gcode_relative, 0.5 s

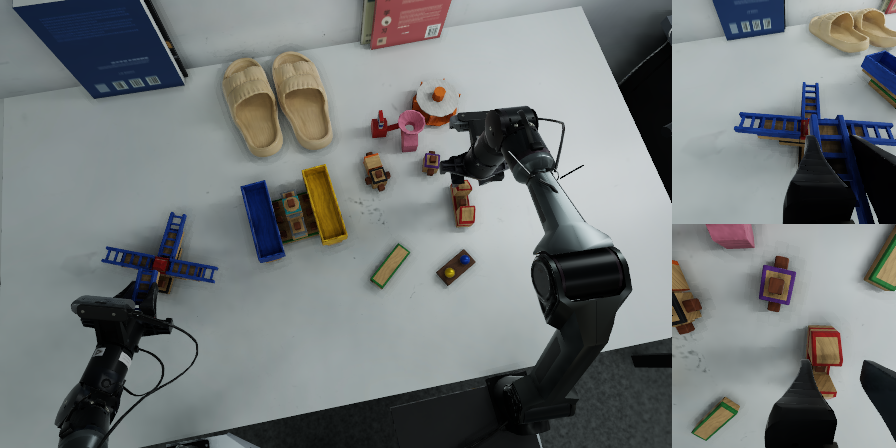R 413 -317 78, 0 -1 -100, -13 -99 0, 47. L 310 319 113, 83 -21 -52, -27 -96 -5, 31. Camera 118 13 930, 29 -6 -96, -19 -98 0

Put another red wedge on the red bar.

T1 G91 G1 X0.0 Y0.0 Z0.0 A0.0 B0.0 C0.0 S47.0
T2 G91 G1 X3.6 Y7.9 Z-11.9 A-0.8 B0.1 C-2.3 S17.1
